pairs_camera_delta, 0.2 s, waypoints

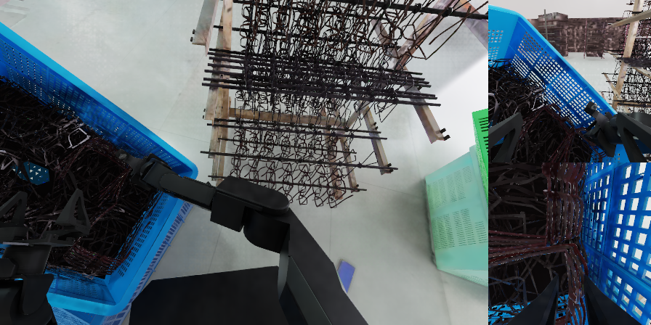R -346 19 679, -65 -11 76, 49 -82 29, 26. L -381 67 390, -7 -89 45, 99 -3 10, 99. Camera 1137, 8 -47 -88

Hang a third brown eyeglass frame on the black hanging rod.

R: position x=-2 y=+1 z=+1 rotation rx=-0.5 ry=+0.0 rz=-0.1 grip=-5 | L: position x=+0 y=+0 z=+0 rotation rx=+0.1 ry=+0.0 rz=+0.0
